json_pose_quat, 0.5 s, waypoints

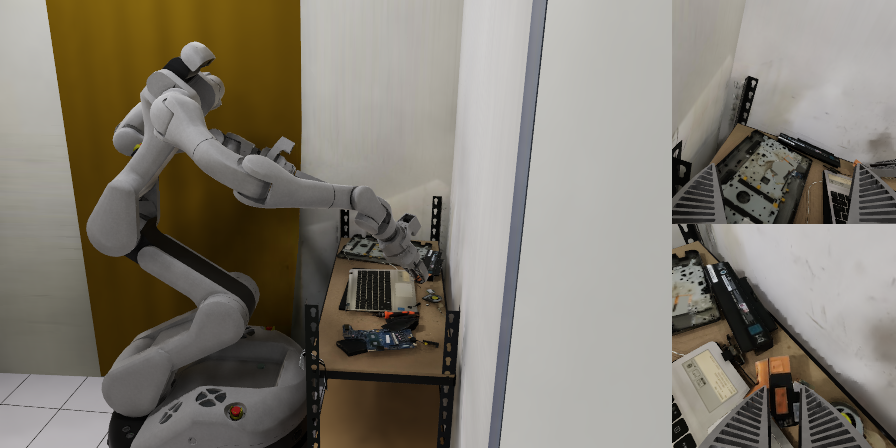R 666 -33 57, 40 53 -75, 80 -60 0, 27. L 348 263 236, 93 -1 -38, 12 -94 32, 118. Camera 603 -1764 845, -10 93 -34, 99 11 0
{"right": {"position": [0.666, -0.033, 0.057], "rotation": [0.159, -0.838, -0.415, -0.316], "gripper": 0.027}, "left": {"position": [0.348, 0.263, 0.236], "rotation": [0.101, 0.818, 0.139, 0.549], "gripper": 0.118}}

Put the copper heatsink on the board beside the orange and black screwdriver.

{"right": {"position": [0.687, -0.128, 0.053], "rotation": [0.151, -0.843, -0.406, -0.318], "gripper": 0.017}}
